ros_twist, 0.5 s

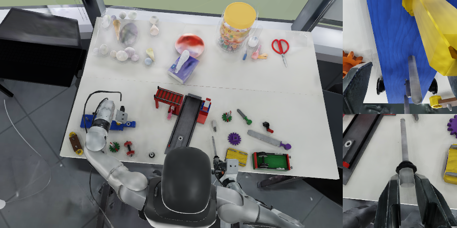R 162 -149 53, 78 27 -56, 14 -96 -25, 16. L 302 352 21, -1 29 -96, -100 -3 0, 77. Camera -41 37 993, 39 2 -92, 9 -100 2

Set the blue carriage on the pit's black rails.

right_twist: {linear: {x: 0.000, y: 0.000, z: 0.000}, angular: {x: 0.00, y: 0.00, z: 0.00}}
right_gripper: {position: 0.002}
left_twist: {linear: {x: 0.000, y: 0.001, z: 0.000}, angular: {x: 0.00, y: 0.00, z: -0.01}}
left_gripper: {position: 0.047}
